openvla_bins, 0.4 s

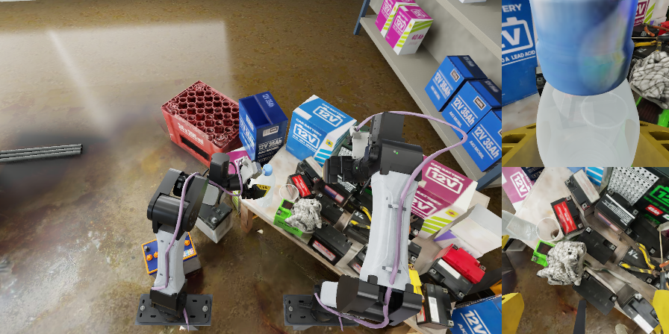R 257 19 733, -2 14 99, 100 4 1, 94. L 50 47 972, 95 -3 32, 21 80 -56, 55. Camera 989, 2 -57 -82

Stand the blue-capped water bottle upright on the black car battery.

128 128 128 128 128 128 255 123 96 84 135 125 116 109
